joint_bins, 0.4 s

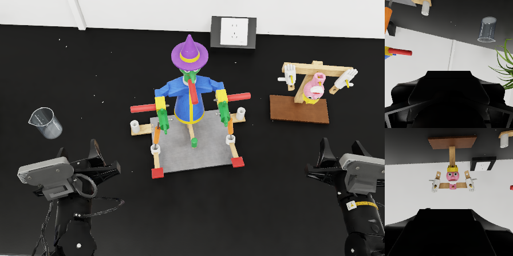R joints 0 83 -40 10 -25 -7, 425 -326 214, 96 -14 -23, 15 99 2, 60. L joints -29 90 -49 -72 -39 45, 426 210 217, 95 15 -26, -20 97 -16, 59. Camera 135 -4 824, 49 -2 -87, -3 -100 1

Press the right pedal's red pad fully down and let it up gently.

125 125 129 129 128 128 179 130 125 129 128 129 129 179
